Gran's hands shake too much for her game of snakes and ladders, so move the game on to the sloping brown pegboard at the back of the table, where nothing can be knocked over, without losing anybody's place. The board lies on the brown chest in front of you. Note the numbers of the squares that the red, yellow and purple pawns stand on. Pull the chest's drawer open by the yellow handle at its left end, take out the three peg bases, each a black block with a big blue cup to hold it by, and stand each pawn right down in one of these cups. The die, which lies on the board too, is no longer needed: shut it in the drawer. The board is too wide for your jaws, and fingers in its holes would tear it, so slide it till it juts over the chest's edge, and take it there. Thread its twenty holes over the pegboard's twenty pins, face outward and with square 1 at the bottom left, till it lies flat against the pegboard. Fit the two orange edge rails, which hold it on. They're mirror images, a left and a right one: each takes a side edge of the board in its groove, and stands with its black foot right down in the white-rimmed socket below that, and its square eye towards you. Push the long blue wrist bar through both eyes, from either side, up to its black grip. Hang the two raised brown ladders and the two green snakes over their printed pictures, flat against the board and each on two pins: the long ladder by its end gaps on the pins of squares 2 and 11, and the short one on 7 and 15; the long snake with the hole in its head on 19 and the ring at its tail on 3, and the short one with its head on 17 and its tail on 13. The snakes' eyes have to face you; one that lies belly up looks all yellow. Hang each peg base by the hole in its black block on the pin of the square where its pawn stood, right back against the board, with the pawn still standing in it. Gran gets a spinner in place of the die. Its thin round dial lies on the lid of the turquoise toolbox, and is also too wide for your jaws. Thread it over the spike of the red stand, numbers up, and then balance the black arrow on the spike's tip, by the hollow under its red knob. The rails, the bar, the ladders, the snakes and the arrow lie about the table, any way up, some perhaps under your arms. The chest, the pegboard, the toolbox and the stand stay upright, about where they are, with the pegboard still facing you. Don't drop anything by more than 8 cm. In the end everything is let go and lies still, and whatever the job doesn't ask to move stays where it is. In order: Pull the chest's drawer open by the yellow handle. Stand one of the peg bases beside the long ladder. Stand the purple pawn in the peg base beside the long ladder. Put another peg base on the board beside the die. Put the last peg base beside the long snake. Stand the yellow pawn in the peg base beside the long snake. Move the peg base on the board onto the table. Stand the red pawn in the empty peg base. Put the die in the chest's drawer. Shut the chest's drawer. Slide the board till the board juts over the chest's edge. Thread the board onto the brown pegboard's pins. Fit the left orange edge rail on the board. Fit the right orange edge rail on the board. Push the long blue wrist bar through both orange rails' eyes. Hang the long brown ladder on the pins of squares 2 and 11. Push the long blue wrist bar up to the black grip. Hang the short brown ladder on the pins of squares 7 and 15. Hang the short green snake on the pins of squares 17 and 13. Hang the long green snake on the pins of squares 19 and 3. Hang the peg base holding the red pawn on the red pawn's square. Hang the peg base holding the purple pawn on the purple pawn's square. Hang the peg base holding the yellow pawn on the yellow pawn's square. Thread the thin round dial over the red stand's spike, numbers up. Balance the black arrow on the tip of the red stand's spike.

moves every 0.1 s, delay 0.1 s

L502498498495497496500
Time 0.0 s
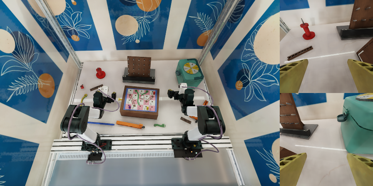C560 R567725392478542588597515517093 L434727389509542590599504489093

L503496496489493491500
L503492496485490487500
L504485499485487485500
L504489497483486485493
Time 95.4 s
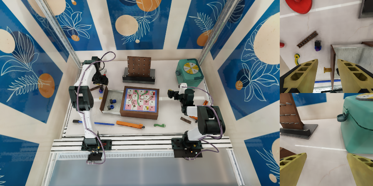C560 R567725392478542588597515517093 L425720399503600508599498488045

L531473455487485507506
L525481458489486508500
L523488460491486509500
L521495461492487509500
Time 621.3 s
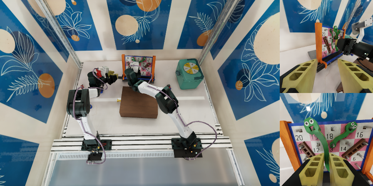C560 R491706433511521597599506488009 L452703416572512569569473433047

R499503500
R499502500
hold
hold
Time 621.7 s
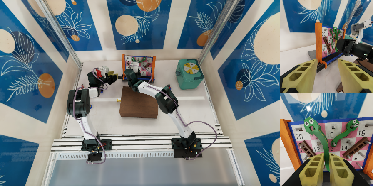C560 R490707433510522597599507488009 L452703416572512569569473433047

hold
R501501501
R501502502
R501502503
R501502504
R501502504
R501502503
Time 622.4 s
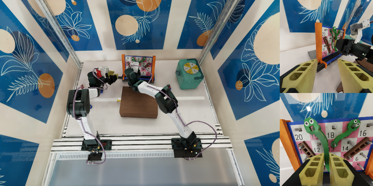C560 R490707434510521597599508488009 L452703416572512569569473433047

R501502503
R501502503
R502502503
R502502503
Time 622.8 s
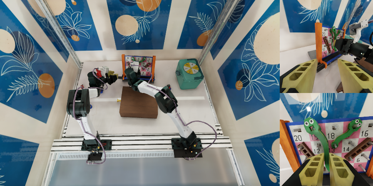C560 R490707435510521597599508488009 L452703416572512569569473433047

R502502502
R501501501
hold
hold
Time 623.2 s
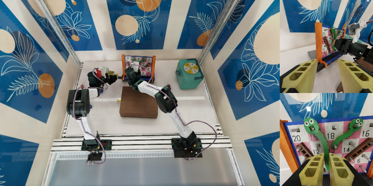C560 R490708436510521597599508488009 L452703416572512569569473433047

hold
R501502502
R501502504
R502503506
R502503507
R502503507
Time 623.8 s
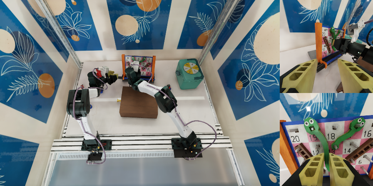C560 R490708437510521597599509488009 L452703416572512569569473433047

R501504507
R501503505
R501502502
hold
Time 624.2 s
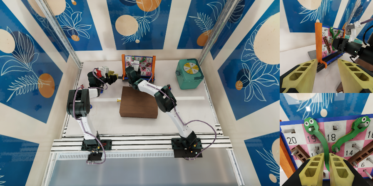C560 R491709439510521597599509488009 L452703416572512569569473433047

hold
hold
hold
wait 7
R501501501500500499528
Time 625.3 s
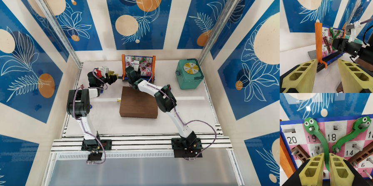C560 R490709439510522597599508488009 L452703416572512569569473433047

R501501501500500500528
R501501500500500500520
hold
hold
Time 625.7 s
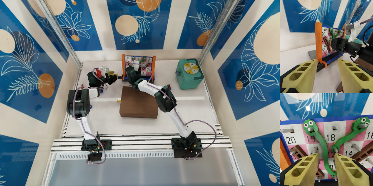C560 R491709439510521597599507488036 L452703416572512569569473433047

hold
R500501498
R499500497
R499500496
R499500494
R499500494
R499500494
R499500494
R499500494
R499499495
R499497496
R499497496
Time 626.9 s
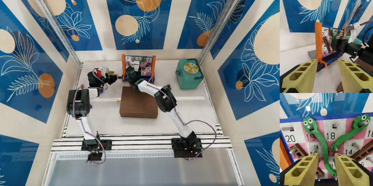C560 R491710439510521597599508488036 L452703416572512569569473433047

R499497496
R499498496
R499497496
R499498496
R499498496
R499498496
R499498496
R499496494 L487493496503494503500
R499493493 L474486493507489506500
R500493494 L476487492506490506500
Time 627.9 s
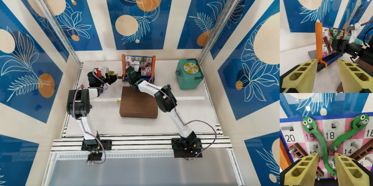C560 R491710438510521597599508488036 L451703417570512570570473434047

R500491492 L469487487507487509505
R499488490501501501500 L466491485508485512505
R498484484 L460503480505484513505
R496480480502500502500 L458510481503483514500
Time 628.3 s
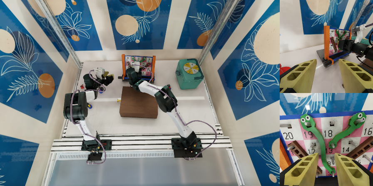C560 R492711437510522597599506488036 L441702414559514579580481443052

R496479480503501503500 L467510485502486512500
R501465480504499504500 L472514484501488511500
R508451480506498506500 L473517483500489511500
R513437480507496508500 L471520481499488511500
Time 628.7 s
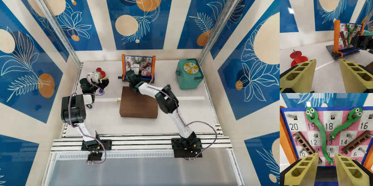C560 R492712431509526596599502490036 L430708410546520587589489456053

R516429484509493510509 L473517482500489511500
R520431488510489510509 L478514484501491510500
R523439490509487508500 L480512486501492510500
R519453496508490506500 L485506489502494508500
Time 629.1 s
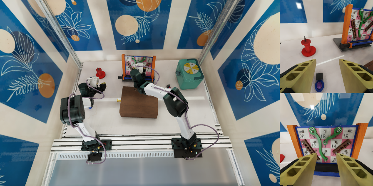C560 R498699424501524597600507498044 L422717406534528590594493467053

R521459497508489505500 L488506491502496507500
R523464493508487504505 L490509491501497506500
R530465489508485503500 L490514490500497506500
R523461495510488504500 L493514490500497505500
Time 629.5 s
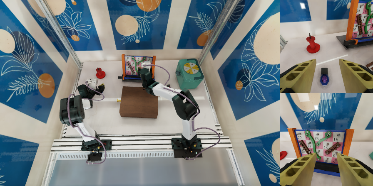C560 R509695421492525596600507507048 L418720404528530591596498471053

R522462495511488504500 L494518490498498504500
R522470493511488503500 L494519491498498503500
R529479488510487501500 L493521491498498503500
R522476493510490502500 L495518491498498503500
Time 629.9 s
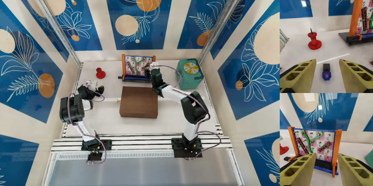C560 R520694419483525595599506516049 L416724403525533591596499473053

R520476494511491503506 L498511493499499503500
R519478493512490502506 L499503495501500503500
R525486490511490501500 L500502495
R520482495511493501500 L500502495
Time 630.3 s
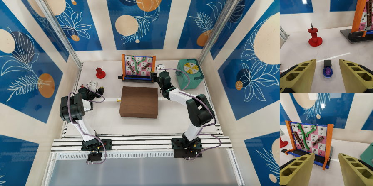C560 R530698415477526594597505522055 L415728402524535591597499475053

R518482496511494502500 L500503495
R517484495511494501500 L500503494
R522491492510494501500 L500503494
R519486496510496501500 L500503494
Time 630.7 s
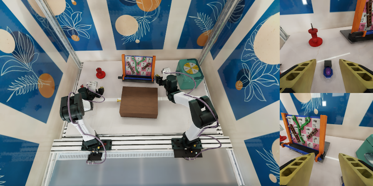C560 R539705412474528592597503526055 L415727402524534591597500475053

R516488497510496501500 L500503494
R515490497510496501500 L500503494
R520497496509497500500 L500503494
R515493499509498500500 L500503494
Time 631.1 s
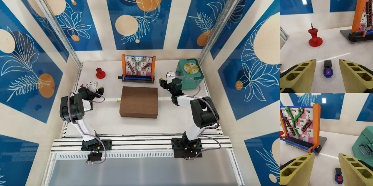C560 R547712409474531591596503527055 L415727402524534591597500475053

R513497500508498500500 L500503495
R512504501506498500500 L500501497
R515513500504499500500
R514518501502499500500
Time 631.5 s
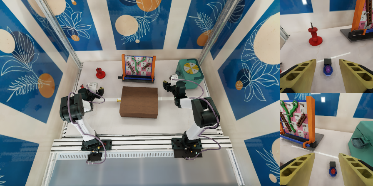C560 R554717407475531592597502526055 L415728401523534591597501475053

R509515502503499500500
R506509504504499500500
R502499505506499500500
R501498506506499500500
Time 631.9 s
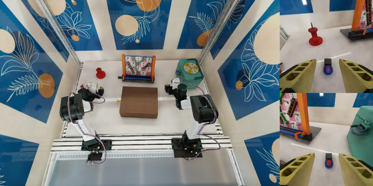C560 R558726405476537590597503525055 L415728401523534591597502475053

R501497507506499500500
R502501506504499500500
R502501505504499500500
R501500505504499500500
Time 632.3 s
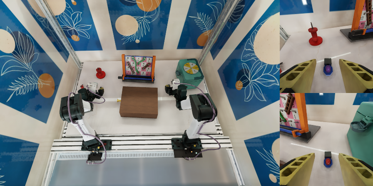C560 R559728404476537590597503524055 L415728401523534591597502475053

R500500506504499500500
R501501506504499500500
R501499506504499500500
R500496506505499500500
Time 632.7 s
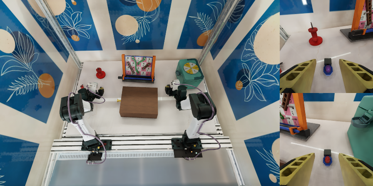C560 R559731404477539589597503524055 L415728401523534591597502475053

R499493506506499500500
R499493506506499500500
R499493506505499500500
R499493506505499500500
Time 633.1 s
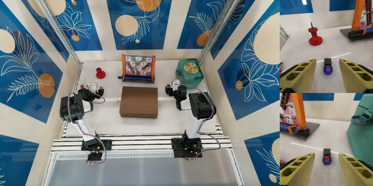C560 R560732404477539589597503524055 L415728401523534591597502475053

R499492506505499500500
R499492506505499500500
R499493506505499500500
R499493506505499500500
R499493506505499500500
R499493506505499500500
R499492506505499500500
R499493506505499500500
R499493505504499500500
